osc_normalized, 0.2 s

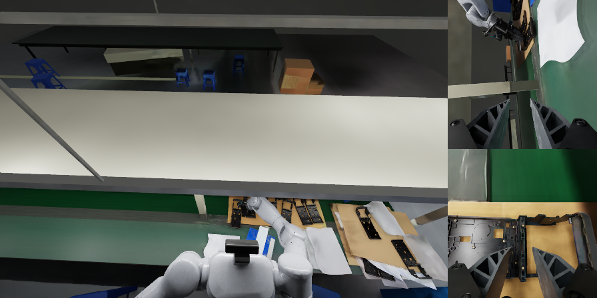R 456 -40 31, 15 46 -87, 99 -12 10, 24. L 98 276 137, 89 -40 -21, -19 9 -98, 24. Camera -58 56 1340, 65 2 -76, 4 -100 0

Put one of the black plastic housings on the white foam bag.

[0.006, 0.020, -0.033, 0.000, 0.000, 0.000, 0.39, 0.000, 0.000, 0.000, 0.000, 0.000, 0.000, 0.41]
